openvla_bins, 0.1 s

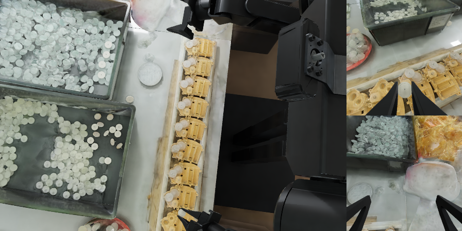R 2 -303 815, -80 -11 58, 17 -98 5, 99. L 28 278 778, -74 -28 61, 47 -87 17, 19. Base. Camera 931, 0 -19 -98

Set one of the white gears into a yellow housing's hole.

128 128 128 128 128 128 253 128 129 130 127 128 128 38 128 128 128
